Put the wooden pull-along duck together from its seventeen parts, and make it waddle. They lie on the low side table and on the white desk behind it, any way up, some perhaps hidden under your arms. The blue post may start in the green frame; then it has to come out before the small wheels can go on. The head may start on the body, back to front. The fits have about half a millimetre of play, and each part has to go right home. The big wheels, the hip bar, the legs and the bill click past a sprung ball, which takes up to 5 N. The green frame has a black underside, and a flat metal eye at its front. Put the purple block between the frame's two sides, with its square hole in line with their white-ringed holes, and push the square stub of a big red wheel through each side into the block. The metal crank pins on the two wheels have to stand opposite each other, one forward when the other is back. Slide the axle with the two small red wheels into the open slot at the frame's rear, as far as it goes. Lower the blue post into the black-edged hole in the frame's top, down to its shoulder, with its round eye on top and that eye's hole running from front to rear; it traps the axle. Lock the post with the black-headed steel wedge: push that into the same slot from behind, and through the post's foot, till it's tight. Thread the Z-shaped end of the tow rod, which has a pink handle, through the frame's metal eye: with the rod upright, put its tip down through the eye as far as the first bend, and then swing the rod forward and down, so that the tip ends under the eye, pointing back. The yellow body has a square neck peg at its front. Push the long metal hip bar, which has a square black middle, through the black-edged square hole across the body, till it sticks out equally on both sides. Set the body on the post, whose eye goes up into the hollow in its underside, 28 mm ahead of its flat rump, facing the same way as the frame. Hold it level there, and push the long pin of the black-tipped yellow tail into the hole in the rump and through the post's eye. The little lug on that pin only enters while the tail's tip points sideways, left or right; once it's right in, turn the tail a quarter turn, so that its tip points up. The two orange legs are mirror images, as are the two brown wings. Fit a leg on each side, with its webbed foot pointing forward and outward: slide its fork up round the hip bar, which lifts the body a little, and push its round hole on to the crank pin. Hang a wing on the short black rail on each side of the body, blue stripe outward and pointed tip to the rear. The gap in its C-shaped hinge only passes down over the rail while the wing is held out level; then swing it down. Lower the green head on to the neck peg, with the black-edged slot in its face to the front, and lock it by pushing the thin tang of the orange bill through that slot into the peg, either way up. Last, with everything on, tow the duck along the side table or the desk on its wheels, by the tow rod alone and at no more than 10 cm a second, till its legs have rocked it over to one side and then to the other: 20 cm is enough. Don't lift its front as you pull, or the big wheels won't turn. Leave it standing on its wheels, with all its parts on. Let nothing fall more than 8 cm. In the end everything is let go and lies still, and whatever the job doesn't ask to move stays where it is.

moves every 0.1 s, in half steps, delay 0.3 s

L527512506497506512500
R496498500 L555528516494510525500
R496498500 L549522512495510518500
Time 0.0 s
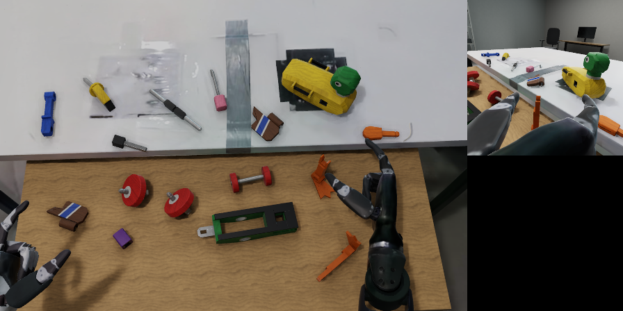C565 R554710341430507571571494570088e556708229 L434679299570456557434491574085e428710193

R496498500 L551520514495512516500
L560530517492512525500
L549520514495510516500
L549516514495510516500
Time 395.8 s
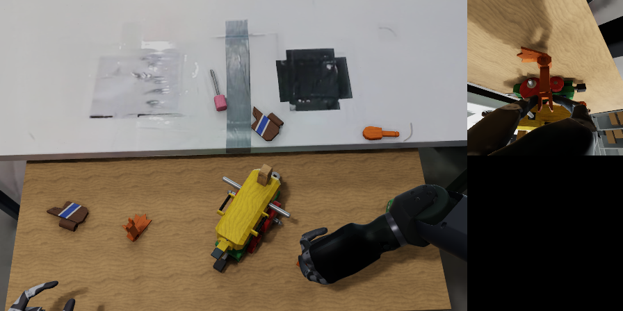C565 R534717302450577540437500422019e605644272 L434706281564472572426501567033e417695171

hold
hold
hold
hold
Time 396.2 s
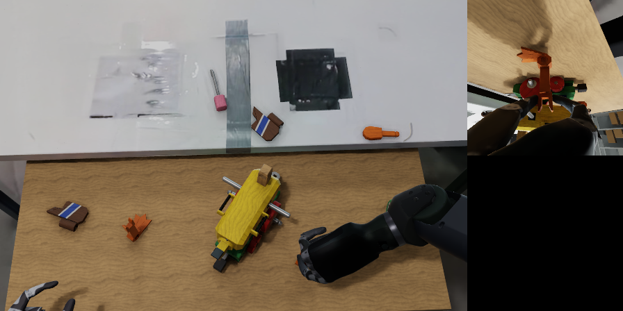C565 R534717302450576540437500422019e604645273 L434706281564472572426501567033e417695171

hold
R500506504496498502490
R500510504490498505490
R500516504488500505490
R500516504488500505490
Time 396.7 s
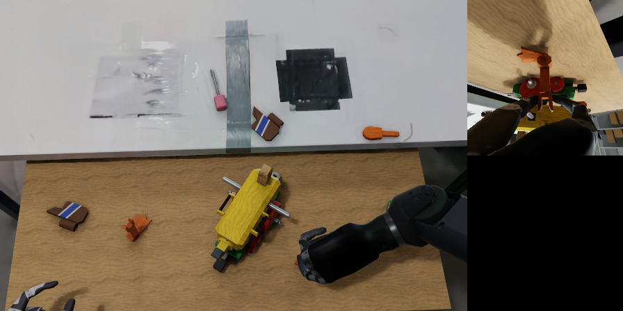C565 R534718302449576540438500422019e604645273 L434706281564472572426501567033e417695171

R500512502492500503490
R500506500
R500504498
R500504498
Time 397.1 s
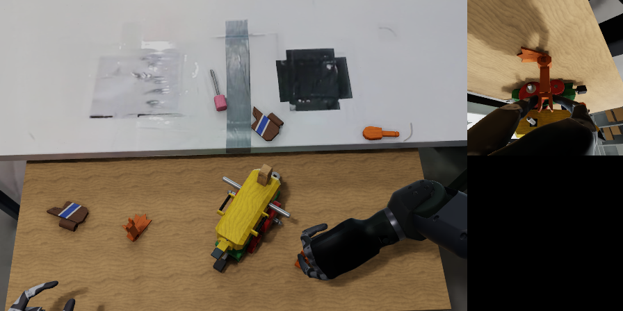C565 R534720303447577535438493422019e602648274 L434706281564472572426501567034e417695171

R500504498
R500504498
R498502498
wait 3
R500502498500500500516 L523490516498512506500
R500502498500500500516 L545478535497524510500
R500502498500500500512 L547472537499524510500
R514482495 L549468542503526512500
R525462492502502498500 L556476546501530512500
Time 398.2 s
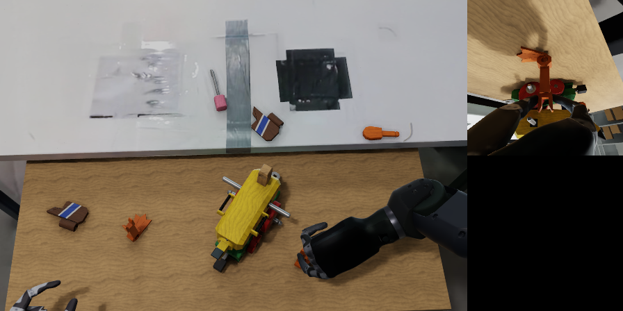C565 R534720303446577534439492422021e601649274 L436706282567475570428501569034e416695172

R528464494e523454492 L543478541501524510500
R524464494500504500507e523458492 L545476543503526510500
R521466490500506502507 L554478546501530512500
R515470493500506504505 L543480541501524510500
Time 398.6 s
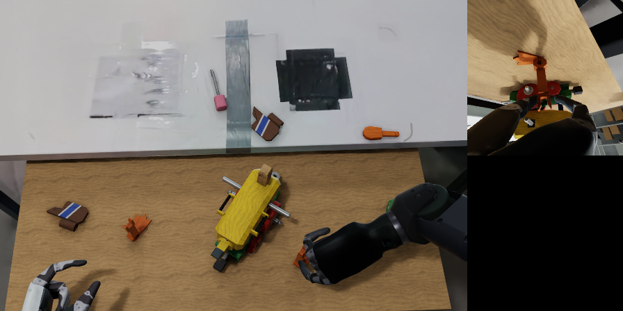C565 R536718301447578533438491422024e603647273 L445702290579481558440498580034e409698182

R511482491496516506511 L545476543503524510500
R501488486491524511511 L554482546499530512500
R501494484493518511507 L543484541501524510500
R503496482491520509500 L542478545503524510505
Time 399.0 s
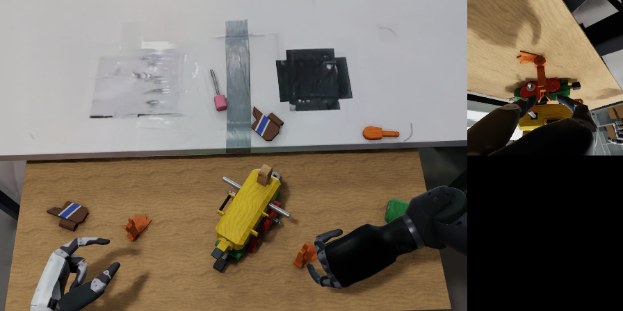C565 R538714299447578534435489425030e607642270 L454700297588487545454496589034e403700196

R501492486489526511500 L552484548501528512505e465484615
R501492486491520509500 L541484541503522510500e464478601
R503494486489520509500 L540482545503524514500
R501490486487526511500 L548488548499528514500
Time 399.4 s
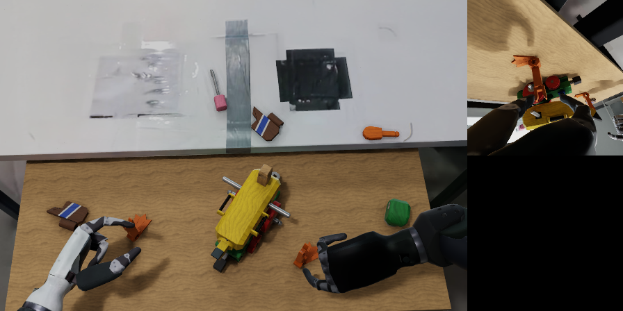C565 R538713296448577537425479437036e611643266 L463698303595493529471496596034e399701211

R503490488491520509500 L541486543501522510500
R503492486491520509500 L544478547503522510500e490466605
R501488492489526511500 L552486548501528514500e491454619
R501490490491518509500 L540488545503522514500
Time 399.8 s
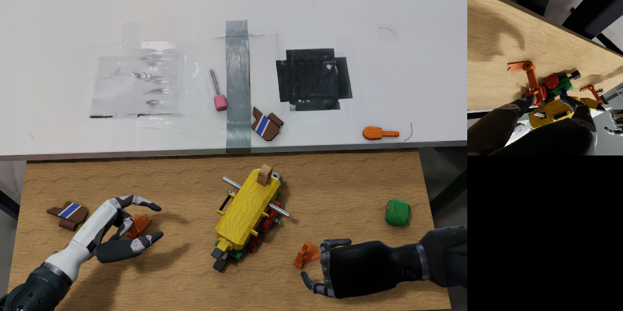C565 R537712293449577537418470451036e615645261 L472697310599501513487495599034e395697230

R501490490489518509500 L540478549505522512505
R498486496487524511500 L552484548501528512505
R500490496491520509500 L545486543501522508500e513452593
R500490496491520509500 L550480548503522508500e519446597
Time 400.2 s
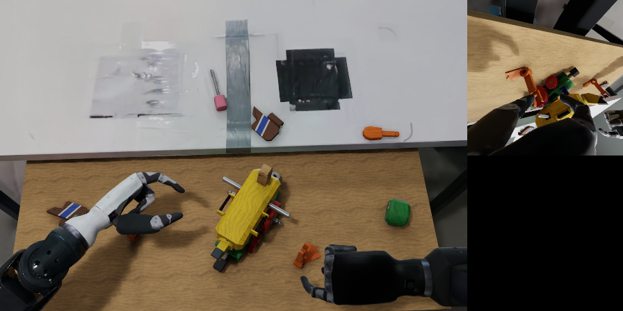C565 R537711291449577538415461465036e617646256 L480696317600508497503496600034e395692248

R498488500487526513500 L554488550503530514500
R498488500491520511500 L540486547503522510500
R498492500491518511500 L550478546503522508500
R496488506489524513500 L560488546501528512500
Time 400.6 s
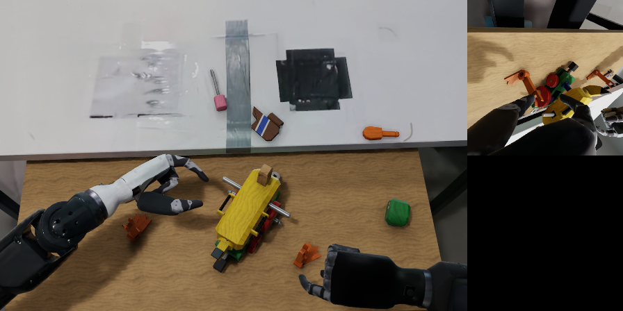C565 R536710290450577539414453482036e619647252 L489697323597514480521501598036e399685263

R498490504491518511500e508516471 L549492542503522510500e552452572
R498490502491518511500e508520469 L554486544503522508500e564450571
R499490508487524515500 L556498546501528512500
R498492504489518513500 L547496542501520510500
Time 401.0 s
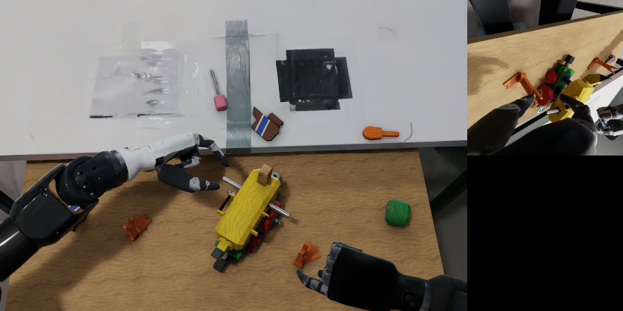C565 R535708290449576540416445498036e620650249 L497697331591521464536504593036e408678277

R500494506489520513500 L534486525502510504500
R503492512487526515500 L515490507
R503492512483528517500e503532460 L502496504
R505494510483528519500e501536456
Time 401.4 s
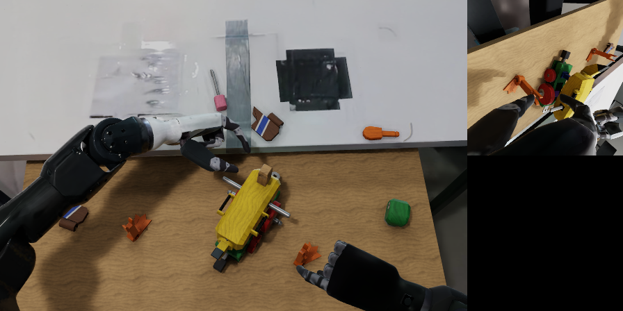C565 R535707291448576540422439514036e621654244 L505697338584525451548507587036e420671288

R509496507484530521500
R510500505481530519500
R513500507481528519500
R515502509483528519500e494536452
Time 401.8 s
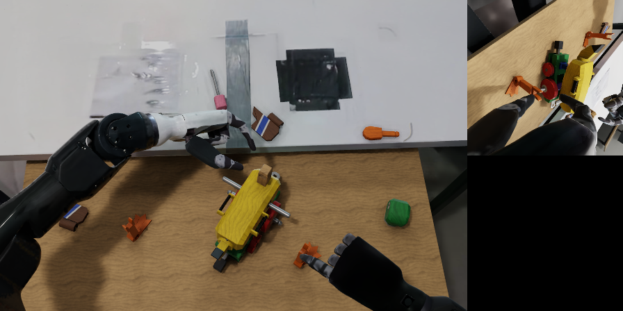C565 R536706294447574542434434535037e621659239 L507697338583525451549507587036e422670289

R517506509483528517500e494540446
R520510502479530520500
R522512500479530520500
R520512502481528517500
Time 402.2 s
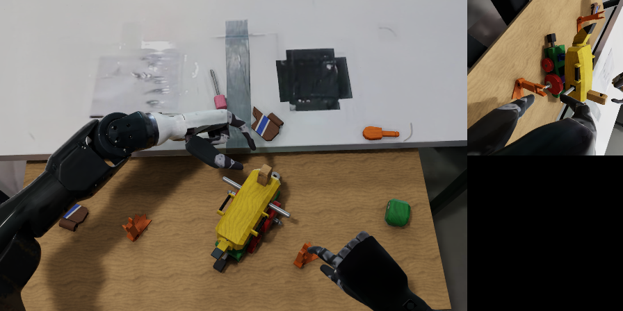C565 R538707296446573542451432555037e620664232 L507696338583525450550507587036e422670289

R520516502483528517500e484538447
R520516502483528517500e479544441
R520524498479530520500
R518526497479530518500
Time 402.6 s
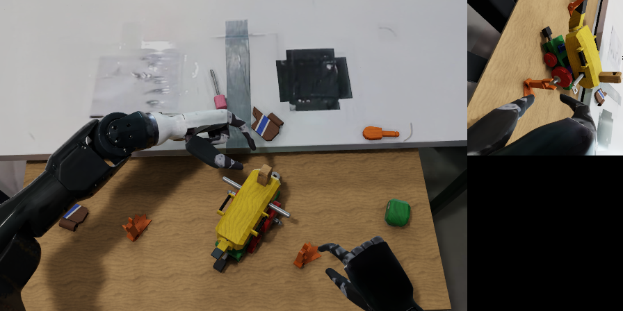C565 R542710296445572542472437572037e618670225 L507696338583525450550507587036e422670289

R514528499479530518500
R510526501479528518500e442566426
R504530502479530516500e406590399
R504530502477534518500
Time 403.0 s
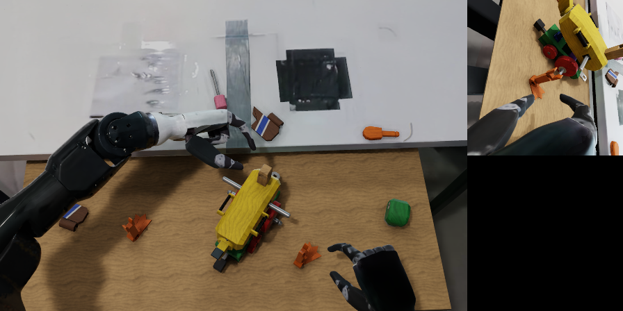C565 R545715296445571543494445584037e613678215 L507696338583525450550507587036e422670289

R496532502476534522500
R495530508478534522500
R489524511480532522500
R487518511483526519500e354552477
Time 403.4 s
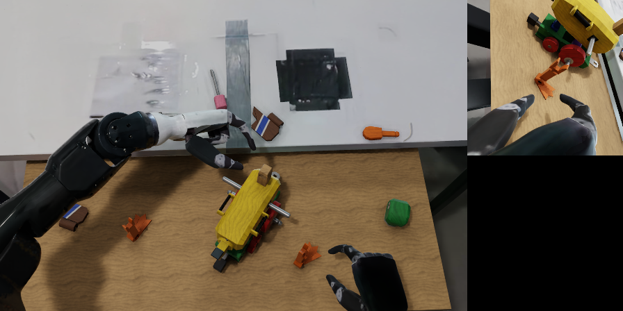C565 R545722296445573540513460591037e597692202 L507696338583525450550507587036e422670289

R487512511487522515500
R489506511491518513500
R489506509491514511500e422516504
R493504509491512509500e426512506
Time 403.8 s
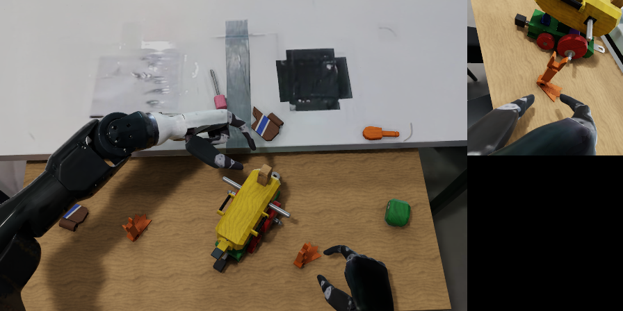C565 R542727298444573540533475591037e571704194 L507696338583525450550507587036e422670289

R490504507493512511500
R491502509495510508500
R496502506494508504500e444504508
R500500504498506502500e460502505
